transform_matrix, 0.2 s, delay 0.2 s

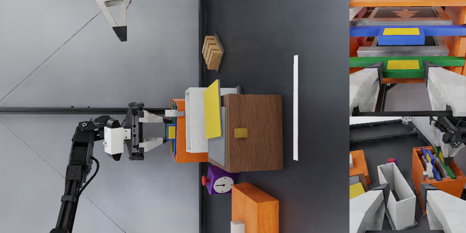R 169 -145 241, 32 93 -18, 95 -32 4, 32. L 337 52 134, 0 -1 -100, 13 99 0, 40. Camera -297 11 227, 98 1 -17, -17 0 -98
right matrix: 0.022 0.946 0.324 0.169 0.183 -0.322 0.929 -0.145 0.983 0.039 -0.180 0.241; gripper: 0.032
left matrix: -0.992 0.129 0.005 0.337 0.129 0.992 -0.006 0.052 -0.006 -0.005 -1.000 0.134; gripper: 0.040

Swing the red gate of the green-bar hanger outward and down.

left matrix: -0.992 0.129 0.005 0.336 0.129 0.992 -0.006 0.050 -0.006 -0.005 -1.000 0.150; gripper: 0.000
